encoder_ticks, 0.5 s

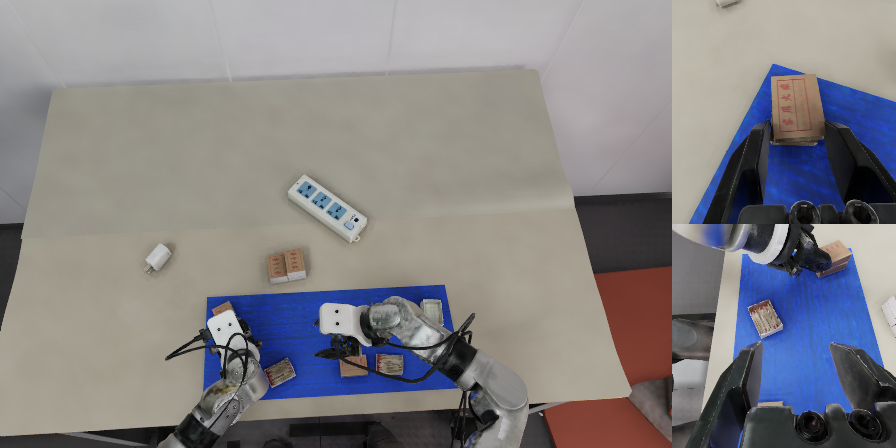R joints -69 -40 61 5 47 29 46, 284 39 101, -5 76 -65, 100 5 -1, 49. L joints -19 48 -30 -16 -83 16 70, 327 213 33, 70 35 -62, 43 -90 -1, 37. Camera 60 19 1020, 44 -1 -90, 0 -100 1
1258,1589,2738,2104,2578,2379,2574,49,1836,2592,1708,1864,1105,2231,2850,37

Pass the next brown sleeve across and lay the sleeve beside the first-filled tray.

1258,1589,2738,2104,2578,2378,2574,50,1861,2683,1734,1791,1056,2273,2780,35
